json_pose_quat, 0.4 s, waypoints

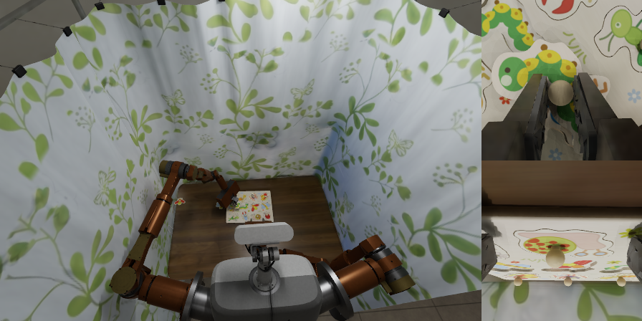R 404 -48 24, 71 -2 -71, 3 100 0, 66. L 505 85 56, -22 -31 -92, -81 59 0, 11. Camera -125 61 1298, 62 -2 -78, -6 -100 -2
{"right": {"position": [0.404, -0.048, 0.024], "rotation": [0.384, 0.016, 0.923, -0.006], "gripper": 0.066}, "left": {"position": [0.505, 0.085, 0.056], "rotation": [0.172, 0.446, -0.873, 0.090], "gripper": 0.011}}

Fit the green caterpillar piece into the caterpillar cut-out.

{"right": {"position": [0.403, -0.048, 0.022], "rotation": [0.376, 0.020, 0.927, -0.008], "gripper": 0.065}, "left": {"position": [0.509, 0.029, 0.049], "rotation": [0.184, 0.516, -0.830, 0.111], "gripper": 0.000}}
